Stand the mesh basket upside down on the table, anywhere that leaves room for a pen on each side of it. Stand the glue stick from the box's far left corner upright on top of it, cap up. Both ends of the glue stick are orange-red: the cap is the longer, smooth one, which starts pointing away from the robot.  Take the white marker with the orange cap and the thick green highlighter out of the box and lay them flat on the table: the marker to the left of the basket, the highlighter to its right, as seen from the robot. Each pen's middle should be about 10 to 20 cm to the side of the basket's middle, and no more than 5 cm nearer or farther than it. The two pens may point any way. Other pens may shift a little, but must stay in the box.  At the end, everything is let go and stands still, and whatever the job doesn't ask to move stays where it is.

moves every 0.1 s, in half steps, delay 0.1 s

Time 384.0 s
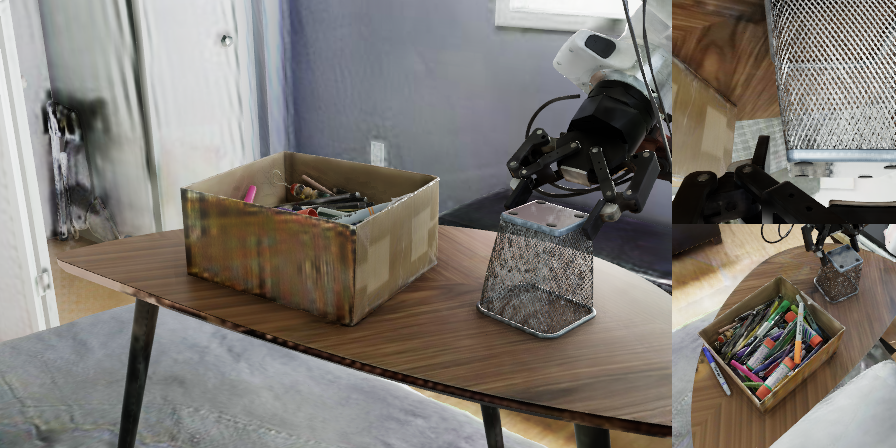C521 R555577440443564448567500425088e651472388

R476414522509510482500
R453416525515516474500
R434440520518520466500
R422464524522524464500
R417482527523524463500
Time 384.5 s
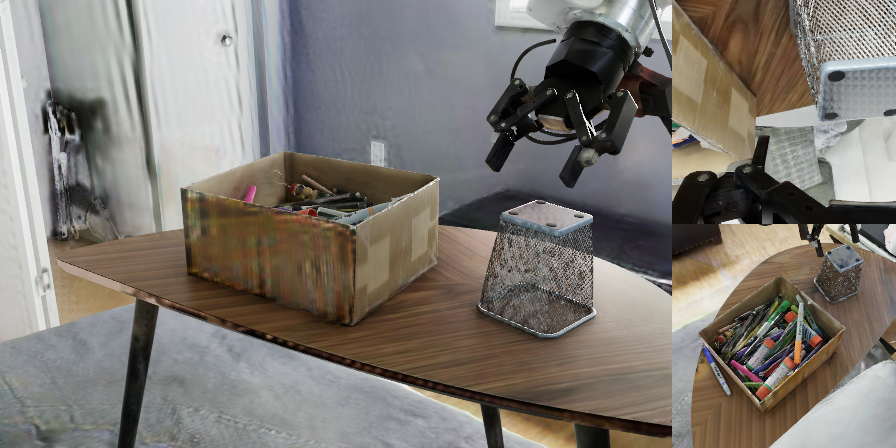C521 R548565443451575456561494421088e652472385

R415490533522526461500
R411494538522526461500
R407496543522526461500
R405496543522524461500
R402496543521524463500
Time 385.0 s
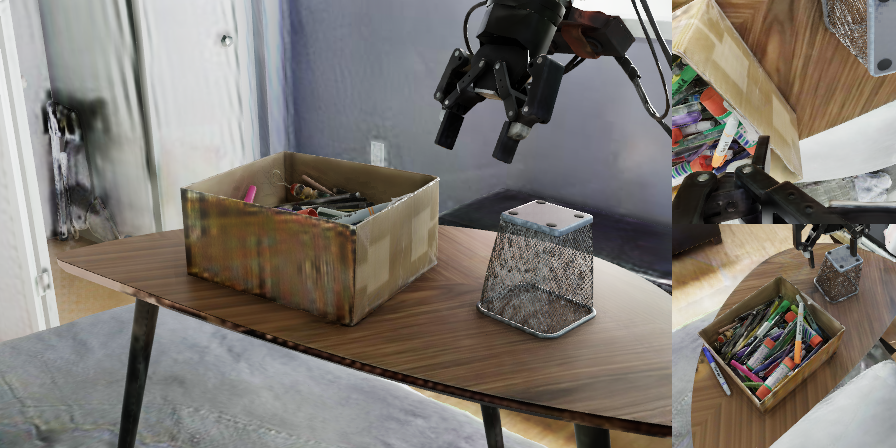C521 R534561446468591475547492412088e644472386

R399494544519524462500
R401494541517524461500
R403492539516524459500
R401490538516524459500
R424494530512518471500
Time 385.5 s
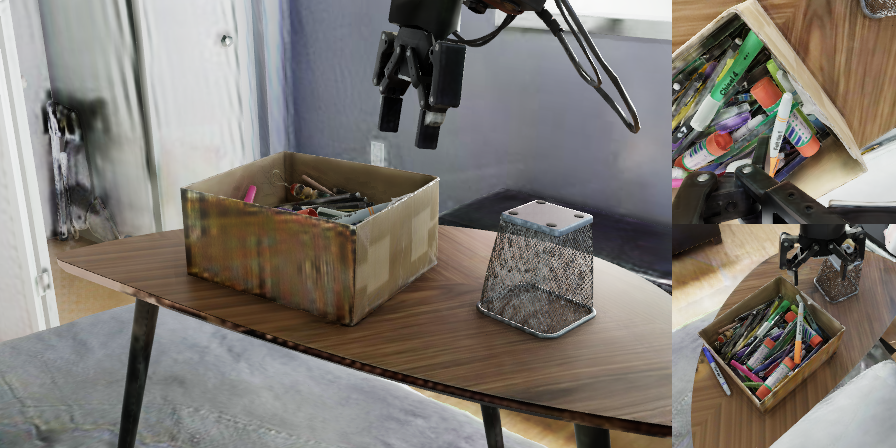C521 R519559452489599492532496405088e629476394

R428496528509516474500
R437496527509514474500
R441492525509514474500
R451494518506510482500
R454496515504508485500
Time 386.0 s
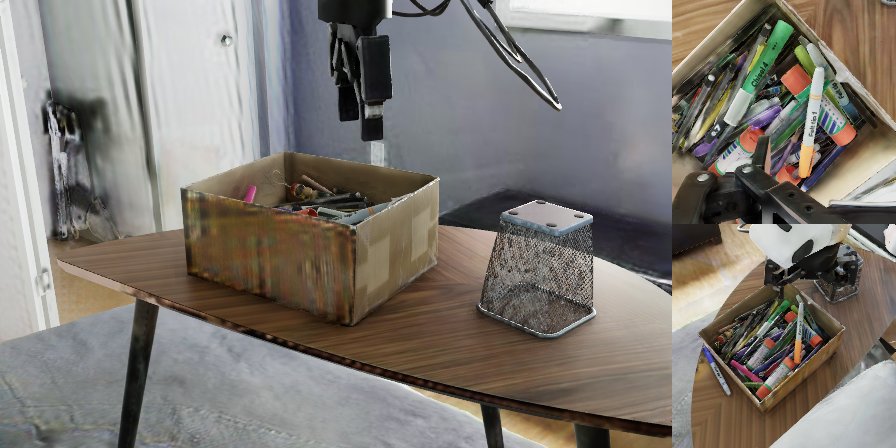C521 R509557455505600500522499403088e614482401

R460498513504508485500
R465496513504508485500
R466496509504506488500
R467498507503504490500
R470498507503504490500
